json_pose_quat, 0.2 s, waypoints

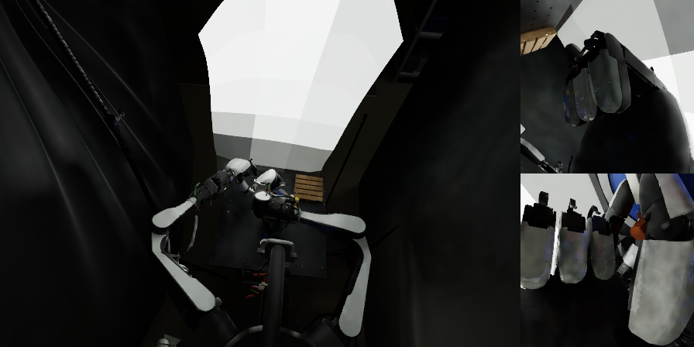R 461 9 166, -6 -1 -100, -99 -16 6, 9, tips 39 90 66, 41 55 70, 22 74 4, 36 74 -10, 49 73 -28. L 580 117 86, -5 -75 -66, 99 -14 7, 65, tips 22 -116 86, 21 -25 89, 23 -73 23, 40 -70 13, 57 -68 2. Camera -108 38 1168, 56 4 -83, 11 -99 3
{"right": {"position": [0.461, 0.009, 0.166], "rotation": [0.024, 0.761, -0.648, -0.017], "gripper": 0.009, "thumb": [0.039, 0.090, 0.066], "index": [0.041, 0.055, 0.070], "middle": [0.022, 0.074, 0.004], "ring": [0.036, 0.074, -0.010], "little": [0.049, 0.073, -0.028]}, "left": {"position": [0.580, 0.117, 0.086], "rotation": [0.296, 0.696, 0.587, -0.288], "gripper": 0.065, "thumb": [0.022, -0.116, 0.086], "index": [0.021, -0.025, 0.089], "middle": [0.023, -0.073, 0.023], "ring": [0.040, -0.070, 0.013], "little": [0.057, -0.068, 0.002]}}

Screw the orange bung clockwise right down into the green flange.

{"right": {"position": [0.471, 0.009, 0.211], "rotation": [0.004, 0.762, -0.648, -0.001], "gripper": 0.000}, "left": {"position": [0.580, 0.117, 0.085], "gripper": 0.070, "thumb": [0.022, -0.115, 0.086], "index": [0.021, -0.025, 0.088]}}
